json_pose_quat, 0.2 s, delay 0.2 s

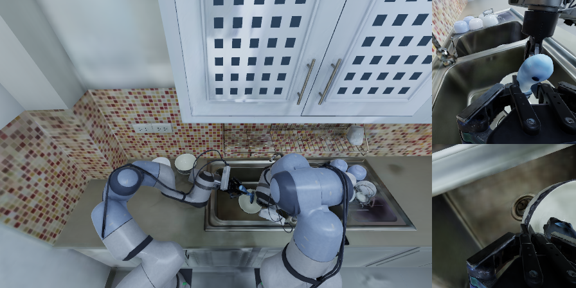R 407 -253 -11, 32 17 -93, 26 93 25, 5. L 448 -140 91, -10 -92 -39, -97 17 -17, 25. Camera -103 11 1077, 69 1 -72, 0 -100 -2
{"right": {"position": [0.407, -0.253, -0.011], "rotation": [0.149, 0.148, 0.972, 0.108], "gripper": 0.005}, "left": {"position": [0.448, -0.140, 0.091], "rotation": [0.375, 0.496, -0.668, 0.408], "gripper": 0.025}}

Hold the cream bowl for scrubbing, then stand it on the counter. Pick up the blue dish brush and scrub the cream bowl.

{"right": {"position": [0.405, -0.252, -0.011], "rotation": [0.147, 0.146, 0.972, 0.108], "gripper": 0.000}, "left": {"position": [0.409, -0.181, 0.080], "rotation": [0.386, 0.501, -0.655, 0.414], "gripper": 0.000}}
